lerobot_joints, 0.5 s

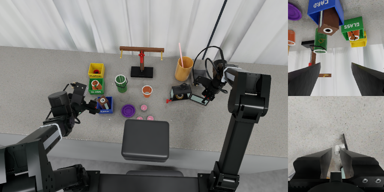R joints -7 131 86 -41 -2 -57, 416 -310 66, 4 -1 -100, -75 66 -3, 16. L joints 14 80 26 12 24 22, 337 264 183, 74 -23 -63, 30 95 0, 55. Camera -17 17 920, 45 1 -89, 2 -100 0
{"right_j1.pos": -7.1, "right_j2.pos": 130.8, "right_j3.pos": 86.0, "right_j4.pos": -40.6, "right_j5.pos": -2.0, "right_j6.pos": -56.9, "right_grip.pos": 19, "left_j1.pos": 13.7, "left_j2.pos": 80.0, "left_j3.pos": 25.5, "left_j4.pos": 11.5, "left_j5.pos": 23.6, "left_j6.pos": 21.9, "left_grip.pos": 65}

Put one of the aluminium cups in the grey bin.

{"right_j1.pos": -7.6, "right_j2.pos": 126.3, "right_j3.pos": 85.4, "right_j4.pos": -44.0, "right_j5.pos": -4.6, "right_j6.pos": -59.0, "right_grip.pos": 62, "left_j1.pos": 13.7, "left_j2.pos": 80.0, "left_j3.pos": 25.5, "left_j4.pos": 11.5, "left_j5.pos": 23.6, "left_j6.pos": 21.9, "left_grip.pos": 66}
